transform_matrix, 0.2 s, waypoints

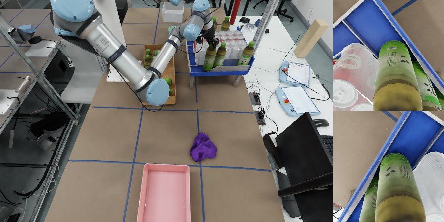R 662 -137 357, 37 26 -89, -57 82 0, 43. L 641 196 357, 37 -27 -89, 57 82 -1, 43. Camera 436 -1129 1015, -5 58 -81, 100 5 -3
right matrix: -0.734 -0.571 0.368 0.662 -0.509 0.821 0.258 -0.137 -0.449 0.003 -0.893 0.357; gripper: 0.043
left matrix: -0.734 0.568 0.372 0.641 0.502 0.823 -0.266 0.196 -0.458 -0.008 -0.889 0.357; gripper: 0.043

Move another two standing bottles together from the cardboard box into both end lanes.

right matrix: -0.735 -0.570 0.367 0.664 -0.508 0.822 0.258 -0.135 -0.448 0.003 -0.894 0.350; gripper: 0.056
left matrix: -0.729 0.577 0.369 0.643 0.510 0.817 -0.268 0.197 -0.456 -0.008 -0.890 0.351; gripper: 0.056
